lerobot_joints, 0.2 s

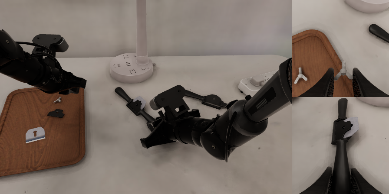R joints 18 124 -54 -18 -36 9, 437 -49 11, 68 50 -54, 59 -81 0, 22. L joints -10 118 -75 -31 19 33, 504 168 77, 56 -31 -76, -33 -93 14, 21. Camera -5 -20 468, 77 -1 -64, -1 -100 0
{"right_j1.pos": 17.9, "right_j2.pos": 124.2, "right_j3.pos": -54.4, "right_j4.pos": -18.3, "right_j5.pos": -35.7, "right_j6.pos": 9.3, "right_grip.pos": 22, "left_j1.pos": -10.2, "left_j2.pos": 117.6, "left_j3.pos": -74.7, "left_j4.pos": -31.1, "left_j5.pos": 19.5, "left_j6.pos": 32.9, "left_grip.pos": 21}

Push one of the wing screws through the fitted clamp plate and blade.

{"right_j1.pos": 17.9, "right_j2.pos": 124.2, "right_j3.pos": -54.4, "right_j4.pos": -18.3, "right_j5.pos": -35.7, "right_j6.pos": 9.3, "right_grip.pos": 17, "left_j1.pos": -14.1, "left_j2.pos": 121.6, "left_j3.pos": -85.9, "left_j4.pos": -22.2, "left_j5.pos": 33.6, "left_j6.pos": 30.1, "left_grip.pos": 14}
